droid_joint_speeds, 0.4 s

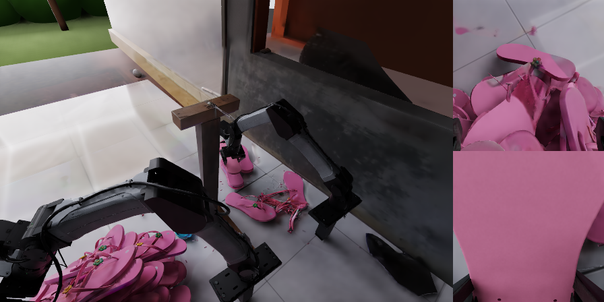R joints 16 147 109 -42 3 32, 494 -76 122, 18 -1 -98, -28 -96 -4, 69. L joints 66 115 97 -35 0 0, 218 692 345, 24 55 -80, 91 -41 0, 98. Camera -203 414 906, 64 -42 -64, -55 -83 0

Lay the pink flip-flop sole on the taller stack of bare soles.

[0.01, 0.20, 0.12, 0.02, 0.00, 0.04, 0.49, 0.00, 0.00, 0.00, 0.00, 0.00, 0.00, 0.00]
